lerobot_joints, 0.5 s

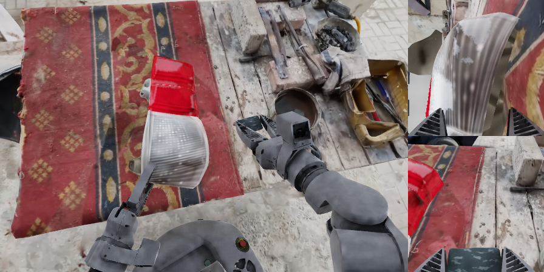R joints -55 14 12 -104 -48 -78 30, 466 -323 142, 75 -14 -65, -19 -98 -1, 61. L joints 44 21 48 -46 58 -32 11, 482 -37 70, 65 -73 -22, -14 16 -98, 73. Base. Camera 323 -41 715, 27 -25 -93, -49 -87 9
{"right_j1.pos": -55.1, "right_j2.pos": 14.3, "right_j3.pos": 12.1, "right_j4.pos": -104.2, "right_j5.pos": -47.6, "right_j6.pos": -77.7, "right_j7.pos": 29.9, "right_grip.pos": 51, "left_j1.pos": 43.8, "left_j2.pos": 21.4, "left_j3.pos": 48.2, "left_j4.pos": -45.7, "left_j5.pos": 57.6, "left_j6.pos": -31.6, "left_j7.pos": 10.7, "left_grip.pos": 61, "forward.pos": 0.0, "left.pos": 0.0, "turn_left.pos": 0.0}

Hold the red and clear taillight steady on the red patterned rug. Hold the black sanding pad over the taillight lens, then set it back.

{"right_j1.pos": -62.6, "right_j2.pos": 17.2, "right_j3.pos": 17.2, "right_j4.pos": -109.2, "right_j5.pos": -46.6, "right_j6.pos": -71.9, "right_j7.pos": 26.6, "right_grip.pos": 46, "left_j1.pos": 43.8, "left_j2.pos": 21.4, "left_j3.pos": 48.2, "left_j4.pos": -45.7, "left_j5.pos": 57.6, "left_j6.pos": -31.6, "left_j7.pos": 10.7, "left_grip.pos": 56, "forward.pos": -0.2, "left.pos": -0.1, "turn_left.pos": 0.0}
